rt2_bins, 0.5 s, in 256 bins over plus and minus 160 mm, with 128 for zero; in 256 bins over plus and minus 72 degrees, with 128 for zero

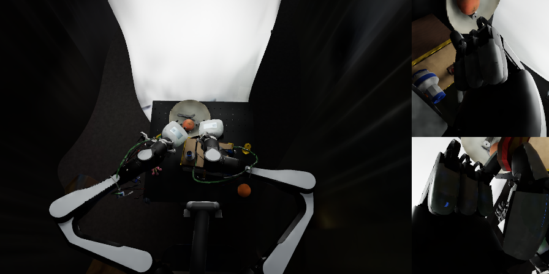R 449 2 138, 5 43 -90, -99 13 1, 11, tips 41 89 66, 43 56 73, 23 76 1, 39 72 -12, 53 71 -25. L 452 148 100, -13 -22 -97, 82 -58 2, 71, tips 31 -120 78, 34 -26 88, 15 -76 10, 30 -76 -4, 44 -76 -15. Camera 64 6 1184, 37 0 -93, 3 -100 1

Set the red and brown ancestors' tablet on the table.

0 136 115 151 130 128 124 255 128 128 128 128 128 128 128 128 128 128 128 128 128 128 128 95 91 166 126 132 170 129 129 136 128 129 120 127 128 128 128 128 128 128 128 128 128
